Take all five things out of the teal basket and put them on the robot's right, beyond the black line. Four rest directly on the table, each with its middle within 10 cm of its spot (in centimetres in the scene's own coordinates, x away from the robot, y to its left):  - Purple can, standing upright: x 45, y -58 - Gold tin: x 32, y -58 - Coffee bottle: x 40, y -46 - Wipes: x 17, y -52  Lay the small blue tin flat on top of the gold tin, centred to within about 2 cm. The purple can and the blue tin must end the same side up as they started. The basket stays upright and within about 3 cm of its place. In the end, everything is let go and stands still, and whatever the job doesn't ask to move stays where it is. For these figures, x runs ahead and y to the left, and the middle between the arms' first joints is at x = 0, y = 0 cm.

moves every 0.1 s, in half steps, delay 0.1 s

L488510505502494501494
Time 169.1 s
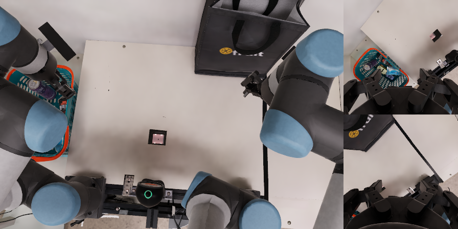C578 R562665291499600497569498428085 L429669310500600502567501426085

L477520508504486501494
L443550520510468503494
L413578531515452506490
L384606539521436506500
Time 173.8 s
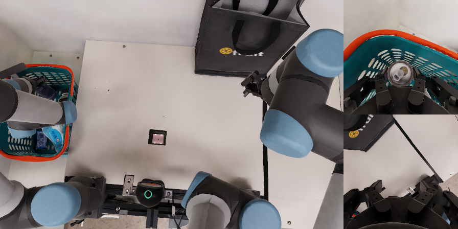C578 R562665291499600497569498428085 L361758341480589541590500543053

L498502499500500500460
L498502499498500499460
R493502502 L501484498
R486506505499502502500 L501466496
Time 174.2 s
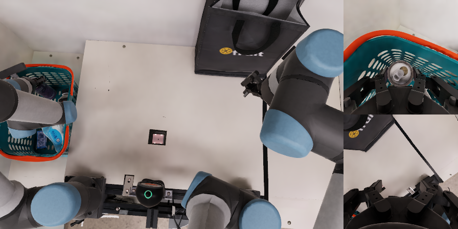C578 R562665291499600497569498428085 L361758341480589541590500543053

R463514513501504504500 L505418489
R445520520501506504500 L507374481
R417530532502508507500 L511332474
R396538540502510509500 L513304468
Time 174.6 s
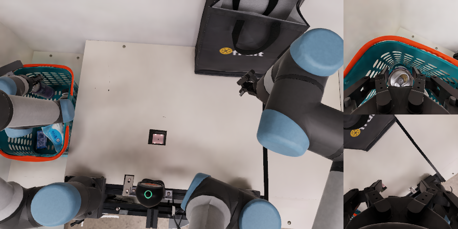C578 R559666292498600497568499427085 L361750340480589540590500543049

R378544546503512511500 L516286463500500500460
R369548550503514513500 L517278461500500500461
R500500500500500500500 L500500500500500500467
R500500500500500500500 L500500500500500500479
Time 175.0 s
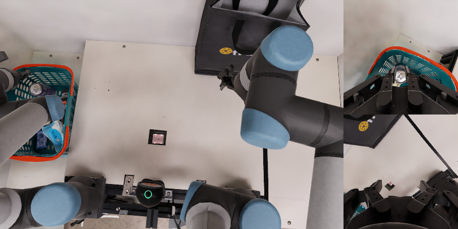C578 R546670297494600499565503424085 L363726337481590540590500543015

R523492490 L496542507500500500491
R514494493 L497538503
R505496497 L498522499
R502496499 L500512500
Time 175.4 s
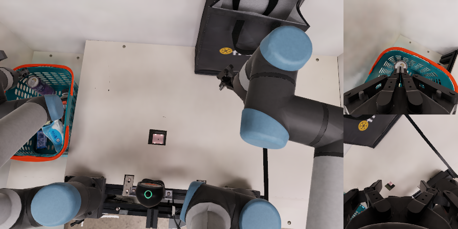C578 R547670296494600498565503424085 L362728337481589540590500543001

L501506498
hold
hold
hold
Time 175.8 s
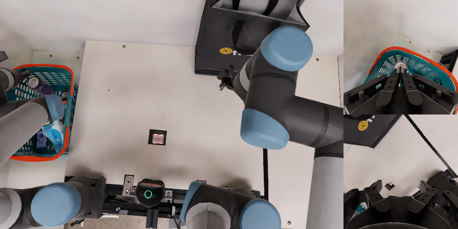C578 R547670296494600498565502424085 L362729337481590540590500543001

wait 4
L501496502506502502540
L503494503513504506540
L503494495519508507540
L506494487524510511540
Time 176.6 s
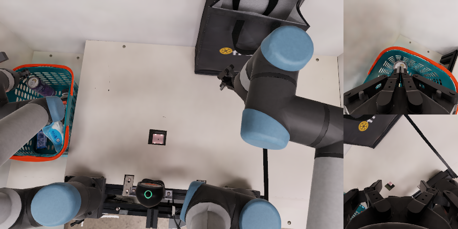C578 R547670296494600498565502424085 L363728337480589542590500543005

L501520488522508510540
L498542491518508509540
L494564500513506506539
L491578510507504504538
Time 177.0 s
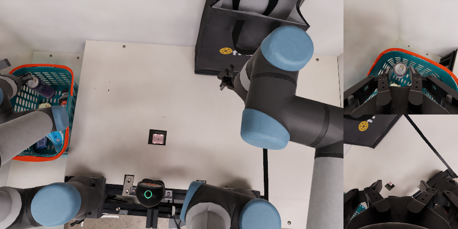C578 R547670296494600498565502424085 L363730336479584551592500539043

L493572512503502503534
L493562512502500501522
L495542509502500501507
L496524507
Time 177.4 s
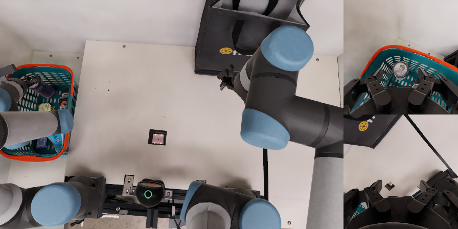C578 R547670296494600498565503424085 L362739337478582553592500538079

L497512505
L497506503
L497502503
hold
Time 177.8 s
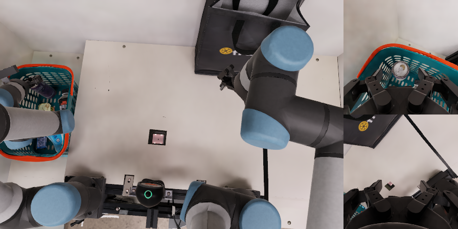C578 R547670296494600498565503424085 L362741337478582553592500538079

hold
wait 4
L499512502
L498524506502500501500
L494552513505502503500
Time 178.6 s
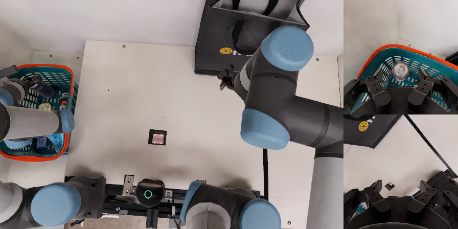C578 R548670296494600499565503424085 L361741338478582553592500538079

L492576521509502505500
L489586524509502505500
L489588524507502504500
L490574520505500503500
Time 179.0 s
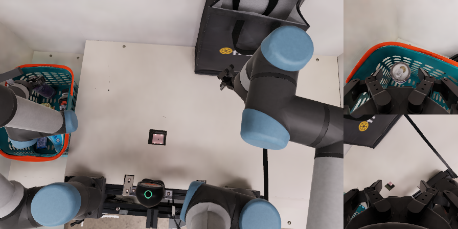C578 R548670296494600499565503424085 L361749340477580556593500538079

L493558517
L495538511502500501460
L497522505500500500460
L498512501500500500460
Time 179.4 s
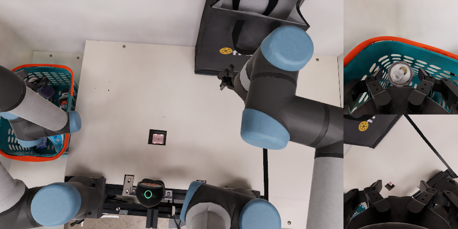C578 R548670296494600498565503424085 L360757342477579557593500537079

L500506500
L500502500500500500460
L500502500500500500460
L500502500500500500460
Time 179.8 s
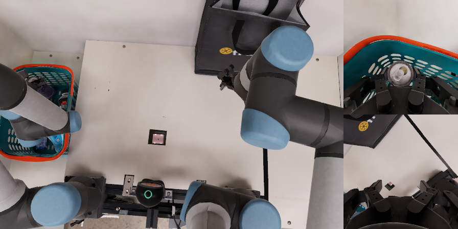C578 R548670296494600498565503424085 L360757343477579557593500537053

L500502500500500500460
R495504503 L501486496500500500460
R488506505 L502470492
R472512511501504502500 L507424483
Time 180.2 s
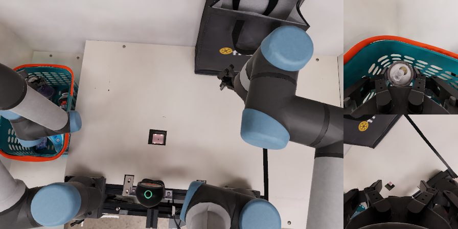C578 R547670296494600498565502424085 L360757343477578558593500537053

R459518516501506504500 L511382476
R436526524502508509500 L515342469
R417534532501510511500 L517314461
R401540538503512513500 L518298455
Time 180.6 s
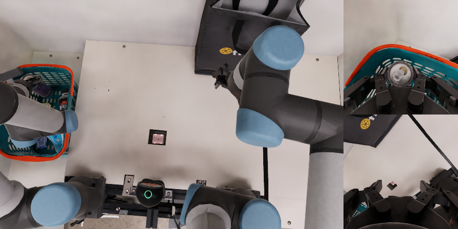C578 R543672298493600499564504423085 L360745341477578557593500537053

R390544541503514513500 L519290451
R385548544502518515500 L524288450498502499490
R381552543502520517500 L528290450496504501490
R380554545503522521500 L556316453487518503490
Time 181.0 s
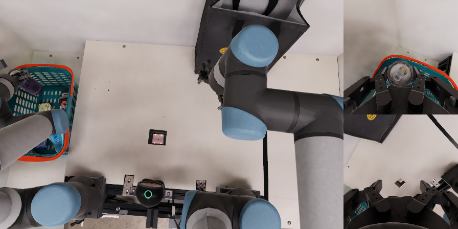C578 R530677303487599501559508419085 L363720336477579557593500537053

R380556545502524525500 L584342458480532507490
R383560543500528529500 L622390469469556508490
R383562543499532533500 L651428476460576510490
R385566544498538539500 L674460483456590509490
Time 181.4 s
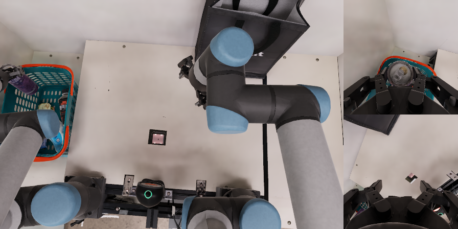C578 R516684309478597503549514414085 L372701332482583553597504525053

R387568542497542543500 L688480486454600508490
R396568540495546548500 L696492486457608505490
R405568537492548552500 L700498487462612502490
R419566532489548555500 L701504485468614496490
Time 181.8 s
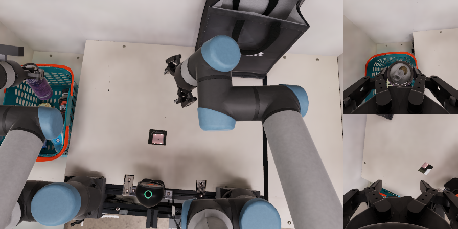C578 R503692314462592508531520407085 L393698330498591541598509484053

R430564529487548557500 L701508485472614490490
R444560524484546558500 L701512483479616486490
R455556521482546559500 L702516481482616483490
R467550516481542557500 L700520481489616478490
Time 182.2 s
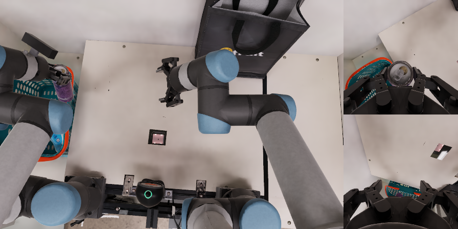C578 R494700318444582513506520402085 L417699329517595525580502440053

R476544512481538555500 L700524479493616473490
R485536508480532551500 L700526479498614468490
R490532508482528545500 L701528477504612464490
R495526505484522537500 L696528478509608459490
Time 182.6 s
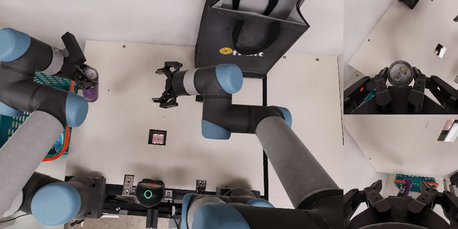C578 R490706319429568517487511401085 L441702327535593509542492410053

R497522505487518532500 L691528476512604456490
R499516504489514524500 L669526479516590457490
R499510504493510519500 L650522480515578460490
R501506502495506511500 L616518485513560468490
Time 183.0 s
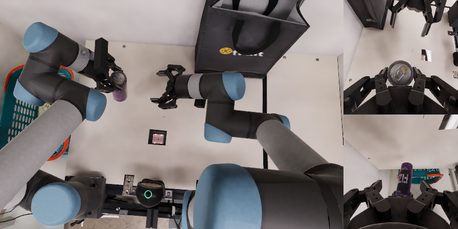C578 R490709320421559519478503403085 L464706325552585493499493400053

R501504502497504505500 L586512488511544476490
L556508492507528483490
L533504494505516489490
L518502496503508495490
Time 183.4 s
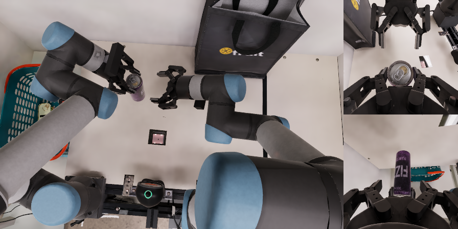C578 R490709320420556520476500403085 L475707323559580486478498402053

L511500499
L504500499
hold
hold
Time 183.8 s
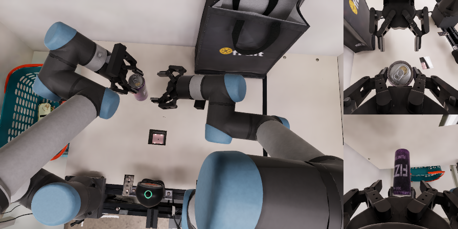C578 R490709320420556520475500403085 L477707323560579485476500403053

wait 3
R487508503501500502500
R476518506
R449536511503500505500
R427552516503498505500
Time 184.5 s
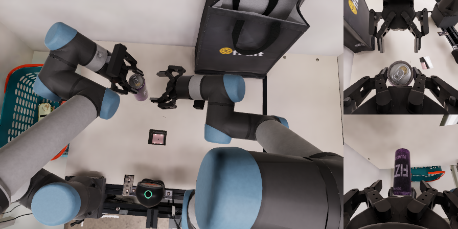C578 R489710320420556520475500403085 L477708323560579485475500403053

R416558519503498505500
R410562519
R423552517
R436542514
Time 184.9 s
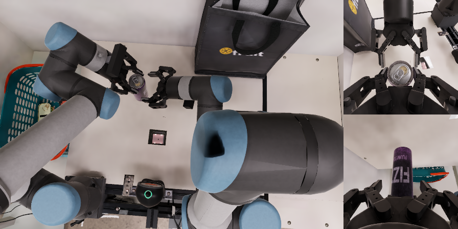C578 R480717323419554521476501403085 L477708323560579485475500403053

R456528509
R474516505
R485508502499500502460
R491504502500500500460
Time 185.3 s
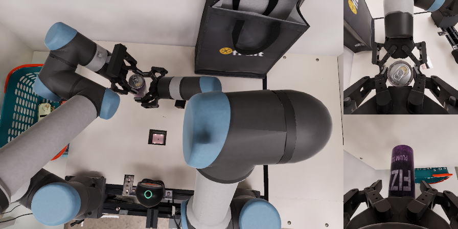C578 R474721324418554521476501403085 L477708323560579485475500403053

R496502501500500500460
hold
R498500499500500500460
R498500499500500500460
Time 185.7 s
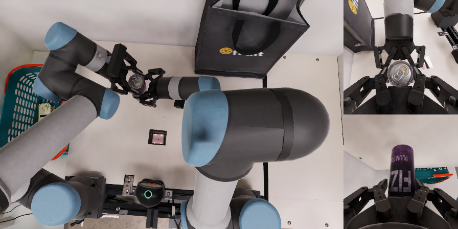C578 R473721324418554521476501403057 L477708323560579485476500403053

R501500498500500500460
R501500498500500500460
R501500498500500500460 L502500499498500499527
L502500499498500499527
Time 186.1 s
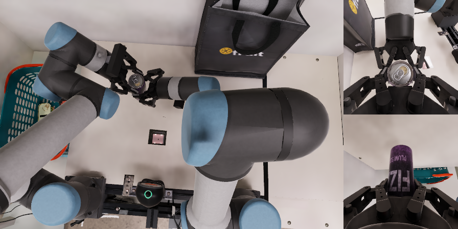C578 R473721324418554520476501403053 L477708323560579485476500403053

L502500499498500499527
L502500499500500500527
R519500499 L496492501500500500527
R537500500498504499490 L486486505500500500513
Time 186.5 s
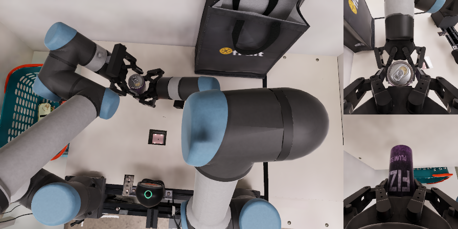C578 R473721324418554520476501403053 L477708323560579485476500403073

R587498499497508497490 L464466509
R631496498495512495490 L444448516
R673494497496516493490 L416442521504506499500
R700494494494518492490 L394440523508510500500
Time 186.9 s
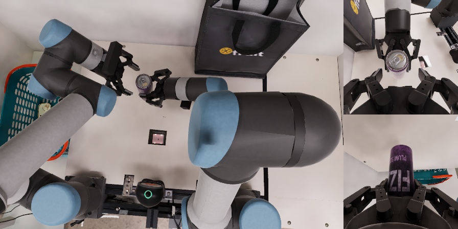C578 R482721324419555522473500404053 L473705324559579485476499403080

R717494492494520492490 L372466524516522502500
R724494490494520492490 L356490521524532504500
R729494489494520492490 L344516518529540506500
R731494487496520493490 L336534516533546509500
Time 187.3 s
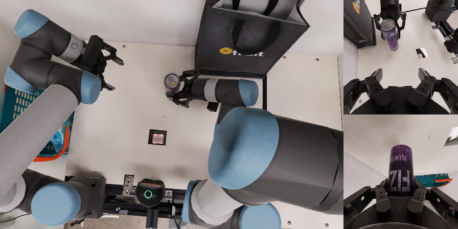C578 R507721324424559527466498406053 L459700326558580484468504405080

R731494487496522493490 L332546515533550509500
R731494487496522493490 L330554515533552509500
R731494489496524493490 L330556515533552509500
R732494492496526493490 L330558515533554509500
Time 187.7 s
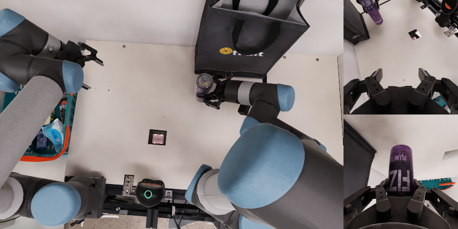C578 R535721323428562532457498410053 L439705328552584485450515415080

R733494494496530491490 L329560514531554508500
R735494497494534490490 L329560514530556510500
R736494499494540490490 L329560512528556510500
R735494503494546490490 L329560512528556510500
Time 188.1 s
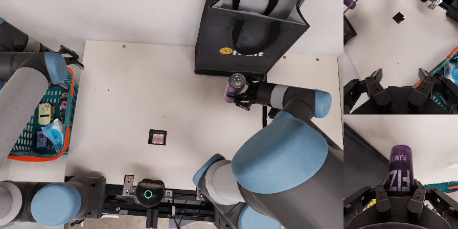C578 R563720323435565539447497415053 L419712330545588485432524431080

R737496505496552491490 L329562512527558509500
R738496510498558491490 L329562514525558509500
R738498514502566492490 L333566513524558511500
R738498516505572495490 L335570512522556510500
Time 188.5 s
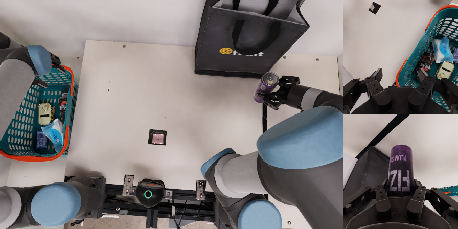C578 R591720324447568550430498428053 L399719331539591486417528452080

R739498519511578499490 L357586509520552510500
R739496520514582502490 L378602507516546509500
R734500521519582505490 L417622501513534506500
R728502522523580508490 L452638495509524505500
